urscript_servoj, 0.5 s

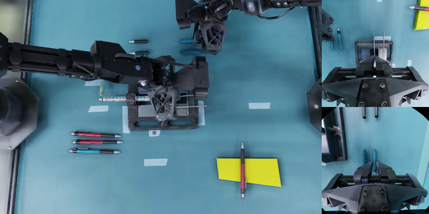R joints -34 22 21 21 33 -53, 216 -79 15, -1 34 -94, 100 3 0, 9. L joints 5 20 12 -3 36 7, 33 -14 56, 0 -34 -94, -100 -1 0, 0. Camera -156 1 782, 22 3 -98, -1 -100 -4
servoj([-0.6018, 0.3789, 0.3649, 0.3747, 0.5729, -0.9211]) # right
rq_move(222) # right
servoj([0.0907, 0.3548, 0.2090, -0.0590, 0.6349, 0.1146]) # left
rq_move(255) # left

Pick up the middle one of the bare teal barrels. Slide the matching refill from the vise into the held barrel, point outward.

servoj([-0.6536, 0.3123, 0.2841, 0.4044, 0.8098, -0.9078]) # right
rq_move(255) # right
servoj([0.1118, 0.2803, 0.2022, -0.0159, 0.7122, 0.1119]) # left
